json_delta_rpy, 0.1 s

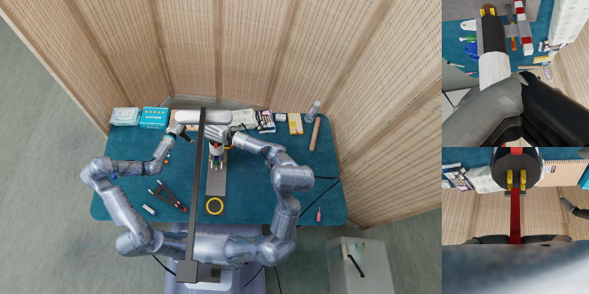R 481 -2 439, 71 -1 -71, 2 100 0, 11, tips -8 105 111, -23 113 142, -29 85 92, -45 83 82, -60 78 70. L 513 108 312, 11 -77 -63, 99 2 16, 90, tips 0 72 136, 12 151 145, 19 65 66, 34 65 59, 50 71 53. Camera -83 -48 1322, 46 2 -89, 5 -100 0

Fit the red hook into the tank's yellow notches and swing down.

{"right": {"position": {"x": -0.6, "y": 0.4, "z": -2.8}, "rotation": {"roll": 0.0, "pitch": 0.1, "yaw": -0.1}, "grip": 0.00}, "left": {"grip": 1.00}}
